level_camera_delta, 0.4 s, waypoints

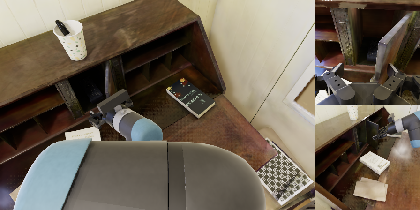R -189 624 445, -58 47 66, 75 0 66, 84. Camera 782, 0 81 58, 100 0 0

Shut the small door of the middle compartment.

R464501502500492500501
